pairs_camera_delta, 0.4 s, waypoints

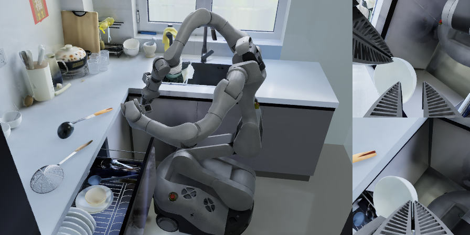R -191 -59 1939, -34 62 70, 83 -15 53, 2. L -225 5 1888, -4 16 99, 31 94 -14, 41. Base. Camera 1109, 0 -83 -56

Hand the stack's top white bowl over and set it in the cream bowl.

R: grip=-2 | L: position x=+0 y=+1 z=+22 rotation rx=-0.1 ry=+1.0 rz=+0.4 grip=-41 | base forward=+0 left=+0 turn_left=+0.0
